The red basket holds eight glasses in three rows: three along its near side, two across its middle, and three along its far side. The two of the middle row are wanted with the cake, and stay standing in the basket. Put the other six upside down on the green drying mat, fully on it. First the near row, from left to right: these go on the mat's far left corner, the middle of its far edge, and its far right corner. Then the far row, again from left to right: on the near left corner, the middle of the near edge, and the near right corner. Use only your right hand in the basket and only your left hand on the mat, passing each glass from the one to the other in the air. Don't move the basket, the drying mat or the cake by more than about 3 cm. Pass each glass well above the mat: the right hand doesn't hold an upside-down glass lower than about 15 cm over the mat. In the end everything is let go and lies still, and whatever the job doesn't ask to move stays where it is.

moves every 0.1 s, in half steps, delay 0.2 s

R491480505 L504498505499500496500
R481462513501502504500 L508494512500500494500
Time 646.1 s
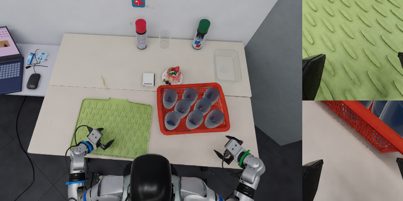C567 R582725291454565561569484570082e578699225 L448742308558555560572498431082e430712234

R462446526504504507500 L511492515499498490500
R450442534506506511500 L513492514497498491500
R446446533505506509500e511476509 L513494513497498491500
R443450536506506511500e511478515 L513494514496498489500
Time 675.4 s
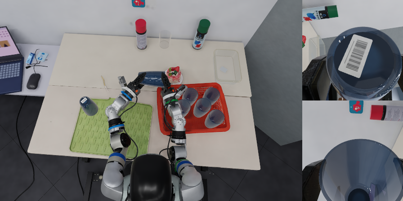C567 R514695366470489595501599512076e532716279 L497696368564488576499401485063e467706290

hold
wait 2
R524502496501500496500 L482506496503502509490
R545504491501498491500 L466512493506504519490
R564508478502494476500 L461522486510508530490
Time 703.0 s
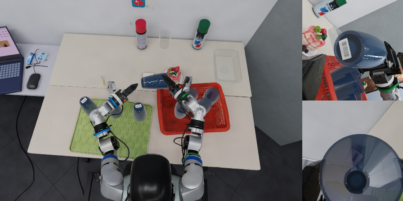C567 R515697364436502577520597515076e546704287 L485700357574496567521407470081e455708286

R492482501500506519490 L513488514490494482500
R485486499501504521490 L518486515489496480500
R491486499501502516490 L512486511495498487500
R493486498503500509490 L513488508496498489500
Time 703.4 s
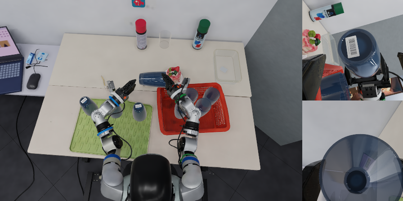C567 R514696365441495581507599511076e542707286 L485699360569491572510403479081e459708287

R495488498 L520492508494498489500
R492490496 L524490509494498489500
R492490496 L520486508497500492500
R492490496 L516486505
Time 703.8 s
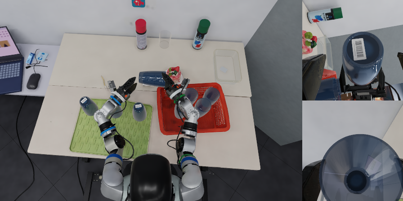C567 R514696365443492582502599511076e541708285 L485699363565490575502401485081e461709288

R494490496 L516488499
R495494498 L516492497
R497496499 L516490497505504502500
L516490497505504502500
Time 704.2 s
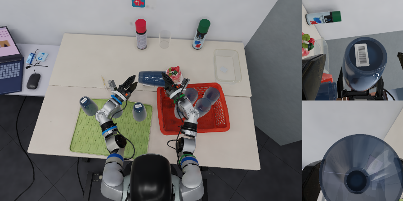C567 R513695365442491581501599512076e541708285 L485698364563489577498401487081e463708288

L513490495
L511492496
L506496498
hold
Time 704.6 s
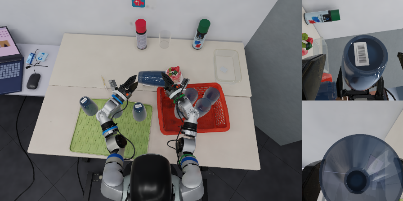C567 R513695365442490581501599513076e541708285 L486697364564488576499401486081e463708288

hold
hold
hold
L525496511
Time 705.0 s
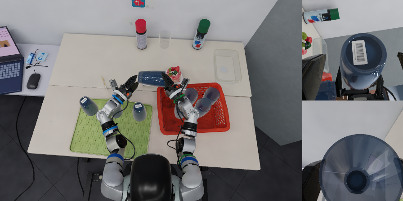C567 R513695365442490581501599513076e541708285 L487697364564488576499401485081e463708288

L549490519
L555494524
L549504519
L528508514
L515506507
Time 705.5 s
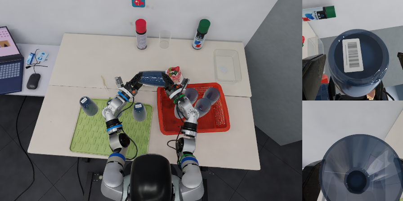C567 R513695365442490581501599513076e541708285 L495695366565487575498401484081e466706289

L506504504
L503504501
L503504501499500503467
L503504501499500503467
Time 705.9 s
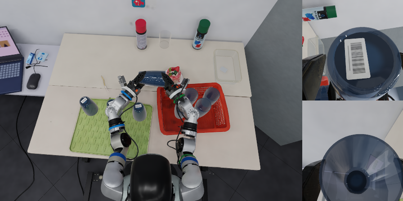C567 R513695365442490581501599513076e541708285 L497695368564487576498401485081e468705290

L503504501499500503480
L500504500498500501485
L500504500498500501485
L500502500498500501485
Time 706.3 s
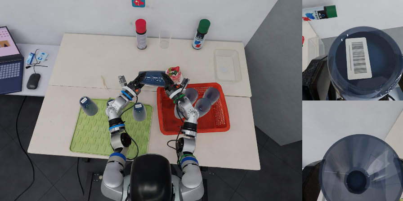C567 R513694365442490581501599513076e541708285 L497695368564487576498401485064e468705290

R500502500499500498514
R500502500499500498507
R500500500500500500505
hold
hold
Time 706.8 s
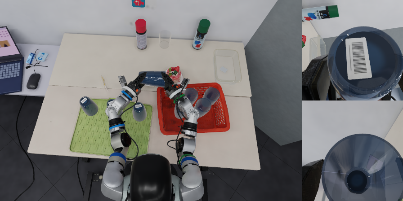C567 R513695365442491581501599512081e541708285 L497696368564489576499401486064e468705290

hold
R521500495499500492500 L476498491508500504490
R543498490497502486500 L454498484512502511490
R550492485494502477500 L433496472521502518490
R545492483492502471500 L428492463527502523490
R528500484491502473500 L452490466524506519490
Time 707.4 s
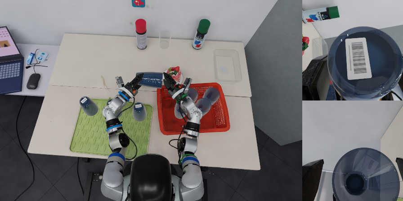C567 R517694364442495581508599512081e543707285 L492696366565489575503402482064e465706289

R524496483493502473500 L454490463524506521490
R524494483492502469500 L445492457525506523490
R525496485491502473500 L447496463522502520490
R521498487491502473500 L454494459522504522490
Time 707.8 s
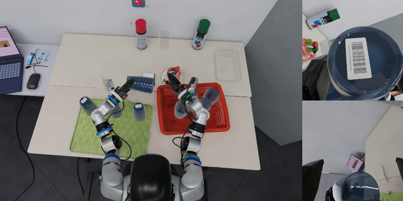C567 R523693362443508582525596508081e546706286 L482696360568488572516406469064e456708287

R523500488490502472500 L450494454525504523490
R521500488491502473500 L449496456520502523490
R520502489490502472500e498478511 L452494453520504523490
R518504492490502470500e494476513 L450496445519504525490
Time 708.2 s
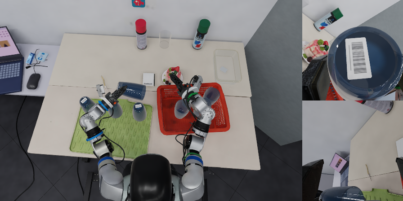C567 R527691360447521582542591503081e548703287 L472696353571490570529414457064e448710282

R523506494490504472500 L447500450517500526490
R526516495488504470500 L456502445515502525490
R525516498488504470500 L452502440515500526490
R523512499488504470500 L450502441513498527490
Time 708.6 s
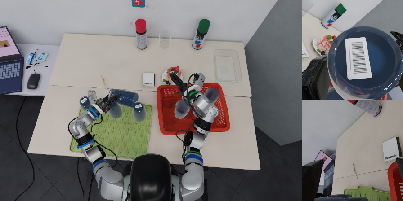C567 R529689358452532581556583501081e548698289 L465697344574495567540424449064e440711275

R519518500487504468500 L450504441512496528490
R522520501487504467500 L446504440510494530490e453488431
R522518503488504470500 L448506446510494528490e458484432
R525522504489504468500 L448500448510494528490
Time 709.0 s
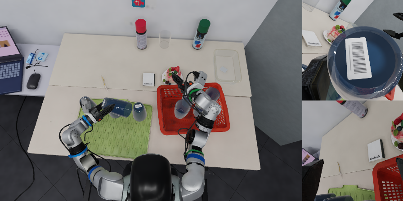C567 R532689358460543581570572497081e550693290 L457701333574506567553434446064e433711266

R528526507488504466500 L445504449508492529490
R525524506490504470500 L445504457507492527490
R530532507492502469500 L441508463506490530490
R535538509492502465500 L433514464503486535490
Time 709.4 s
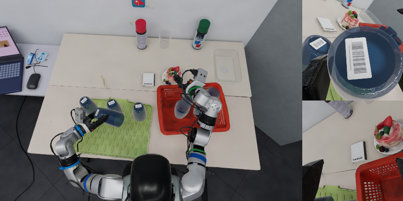C567 R536690359470553579582557493081e551688291 L450705323571519568565445447064e427708254

R536532507494502470500 L439510470504486530490
R540540505498500469500 L438510473505486532490
R550552504499498466500 L431516471501486535490
R546544505500500470500 L437514475500486532490
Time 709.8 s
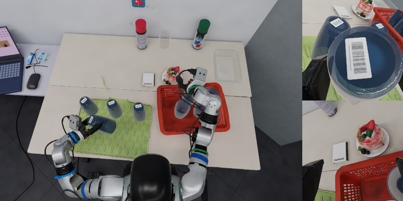C567 R540694360479559578591541493081e553685290 L442710317564531570575456451064e424706246

R544550498499496471500 L435512478503486533490
R547558490500492470500 L430516475501486535490
R547554488501494472500 L433516476500486532490
R528548478498492475500 L436514480500486532490
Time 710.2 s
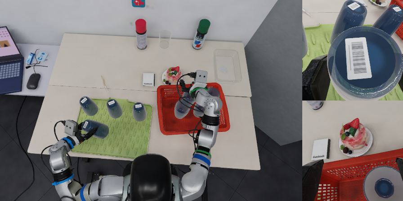C567 R547702360487562577597525496081e557688288 L434715312554542572584469455064e424704240

R520540472495492479500e530518477 L439510481500486530490
R520540466492492482500e531514475 L438514479500486530490
R509534471492490488500 L446508483500488525490
R500528477493492492500 L452504484501490521490
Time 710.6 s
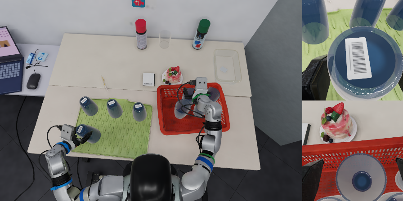C567 R553711356493566575600508502081e562692284 L425720309543552574590481461064e424702235

R505520477494496494500 L458500487500490519490
R503516478492500496500 L462500488501492516490
R507512483495502498500 L465498489501492515490
R507508485496502499500 L465498489500492513490
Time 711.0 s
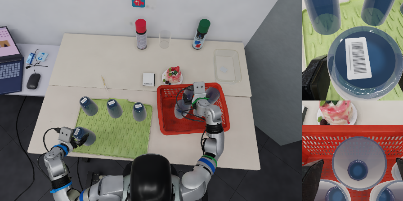C567 R552715351492569572600502508081e565694282 L421723307536556574593489464064e424702233

R507510485496500499500e515496489 L465498489500492513490
R507510485496500499500e517494488 L465498489500490513490
R508512487496502499500 L465496489502492512490
R502510493 L470494491501492510490
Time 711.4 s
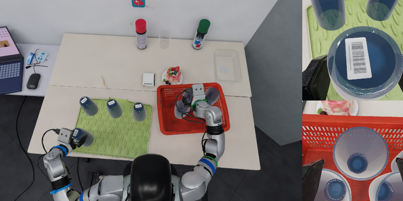C567 R552717348493571570599500510081e566694281 L419724306533558574593493464064e425702232

R509504497 L474490492503494508490
R513502500 L477492493500492506490
R511502501 L477492493500494506490
R513504500 L478492493500494506490
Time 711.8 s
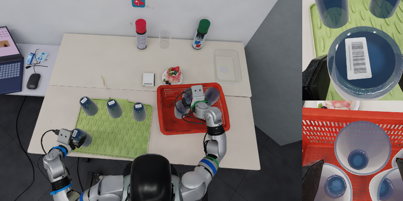C567 R551718347493572569599499512081e567694280 L417724305531559575594495465064e425702232

R513502500500506500500 L478490493502494506490
R511500501 L482490496501494504490
R509500501 L489494499
R504502501 L493500498
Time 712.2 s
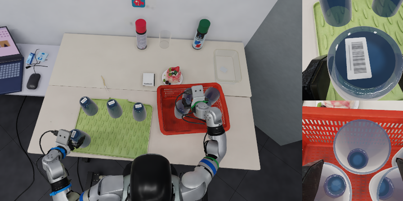C567 R552718347493572569599499511081e567694280 L416724305528559575594497467064e425702231

hold
hold
hold
hold
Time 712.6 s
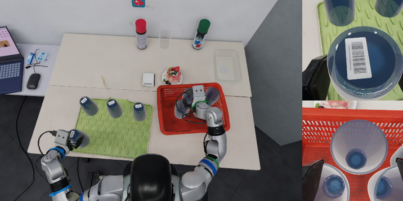C567 R553718347494573569600500509081e567694280 L415723305527559576595497468064e425701231

R500506506 L502510499
R498512511 L502520499
R496518525 L503528501
R495518534 L503532501
R498512526 L503522501
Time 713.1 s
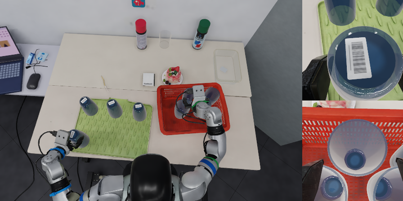C567 R553720348494573568600500509081e567694280 L414725304527559576595498468064e425702231

R499514522 L504516499
R496512520 L504514501
R497512522 L504514501
R499508517 L504512501
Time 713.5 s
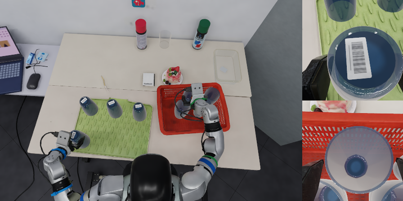C567 R552722352494573568600500509081e565693282 L414728304526560576595498468064e426703231

R498508513 L504508501
R498510511 L504508501
R496510514 L503510501
R498508511 L503508501
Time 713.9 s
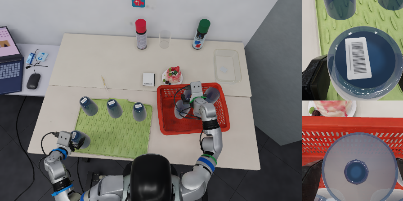C567 R552724355494573568600500509081e563692284 L414729304526560576595498468064e426704231

R499508509 L504508501
R498506507 L504508501
R498504505 L504508501
R497502503 L504508499
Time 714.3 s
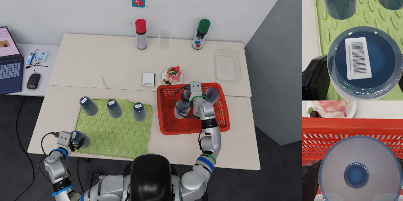C567 R552726357494573569600500508081e562692284 L414730305526559576595498468064e426704231

L504506499
R496500501 L504506499
R496498501 L504506499
R496500499 L504506499
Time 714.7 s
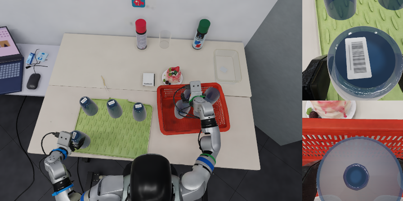C567 R552726357494572569600500508081e562692285 L414730305527559576595499468064e426704231

L504506499
L504506499
L503506497
L503506497
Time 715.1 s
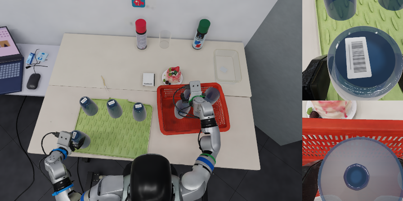C567 R552726357494572569600499509081e562692285 L414730305527559576595499468064e426704231

L503506497
R500500500501500502479 L503506497497500499519
R500500500501500502479 L503506497497500499519
R500500500500500500485 L503504497498502501514
R503500501500502500485
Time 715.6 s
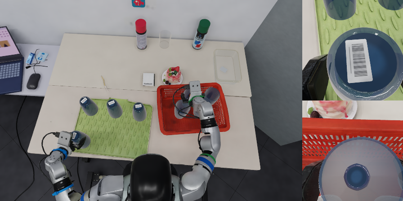C567 R552726357494572569600499509076e562692285 L415731305527559576595498468073e426704231

R503500501500502500485
hold
hold
R500476500 L497480499501500497500
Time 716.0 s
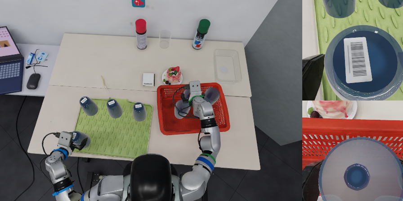C567 R552726357494572569600499509076e561692285 L415731304527560576595498468081e426704231

R500454500 L497462497502500493500
R500428500501500504490 L501452515503498484500
R503414503 L510450537504496475500
R504418501499500504490 L512458547503494472500
R503420501499500511490 L514466548502496470500
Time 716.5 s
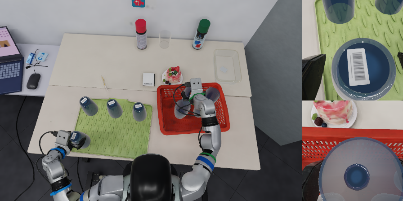C567 R552718358494572569600500509076e561688286 L415725306529558576594495467081e425702232

R504422501501502516490 L517472551502496468500
R509430501501504516490 L517476551500496470500
R503448501504504524490 L523476556499496466500
R497462503506504530490 L529474560499498465500
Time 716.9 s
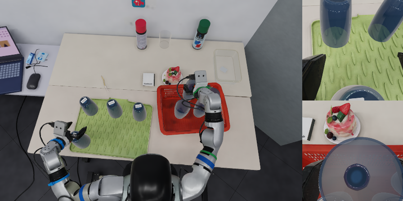C567 R551703358488571570599508509076e559678287 L418718316537550579593481468081e423701242

R495476504507502527490 L525480549499498471500
R484478508508500531490 L528484545497498472500
R480480509512500534490 L536482551498500469500
R481486506510500528490 L534480545501500472500
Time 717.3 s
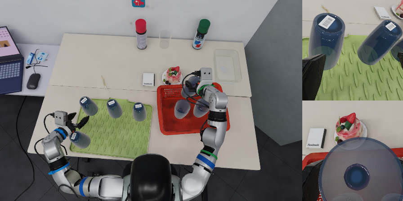C567 R551698359480567572597522507076e559675287 L422712326544541580589465469081e422700252

R477484508510500530490 L540488543498500469500
R472478510512500534490 L550486546497502467500
R473482509510500530490 L546484541499502473500
R469484508508498531490 L549488538497502473500
